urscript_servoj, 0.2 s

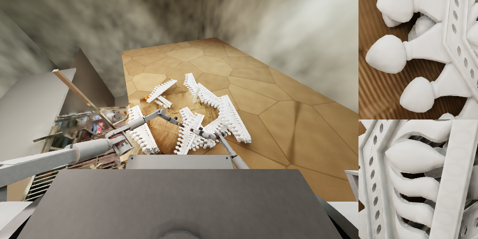R joints 111 -79 -119 -76 20 52 45, 585 -140 89, 56 27 -78, -21 -87 -45, 78. L joints -125 -97 141 -41 -59 46 14, 658 -14 84, 10 -61 -79, -59 -67 45, 78. Torso joints 11. Base. Camera 114 -1 948, 58 0 -81, 0 -100 0
servoj([1.9403, -1.3846, -2.0727, -1.3270, 0.3521, 0.9081, 0.7788]) # right
rq_move(0) # right
servoj([-2.1737, -1.6896, 2.4674, -0.7176, -1.0224, 0.7959, 0.2474]) # left
rq_move(0) # left
set_torso([0.011])
set_base([0.000, 0.000, 0.0000])

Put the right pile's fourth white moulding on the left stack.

servoj([1.9792, -1.3460, -2.1563, -1.3298, 0.3749, 0.9039, 0.8579]) # right
set_base([0.000, 0.000, 0.0001])
